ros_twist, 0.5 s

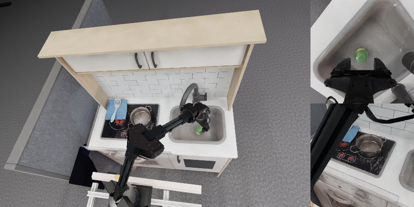R 316 -255 18, -1 1 -100, 68 73 1, 52. Camera 6 -251 764, 47 23 -85, 13 -97 -19

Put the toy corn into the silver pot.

twist: {linear: {x: 0.001, y: 0.002, z: -0.014}, angular: {x: 0.03, y: 0.02, z: -0.02}}
gripper: {position: 0.052}
